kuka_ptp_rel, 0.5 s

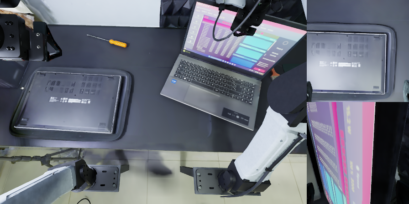R joints -1 122 129 -74 10 -70, 488 -268 215, 38 -18 -91, 84 -35 42, 88. L joints 14 77 98 -85 6 12, 272 277 307, 45 0 -89, 0 -100 1, 98. Camera 57 15 558, 37 0 -93, 2 -100 0

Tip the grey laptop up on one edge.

R: PTP_REL {A1 1.86, A2 -11.48, A3 -20.03, A4 10.67, A5 1.54, A6 1.15}
R: GRIP(87.3)
